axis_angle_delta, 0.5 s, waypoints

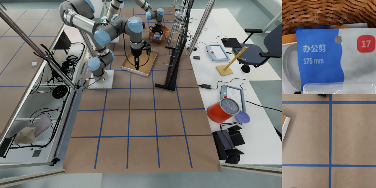R 402 -504 356, 0 0 -100, 1 -100 0, 88. L 648 314 42, -2 5 -100, -92 39 3, 82. Camera 433 -1113 997, -1 48 -87, 100 -1 -1

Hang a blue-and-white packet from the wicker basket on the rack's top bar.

right position: -0.1 -0.1 0.0; rotation: 0.56 0.82 -0.07 0.2
left position: 0.0 0.0 6.0; rotation: 0.53 -0.84 -0.12 0.2; gripper: 4.2
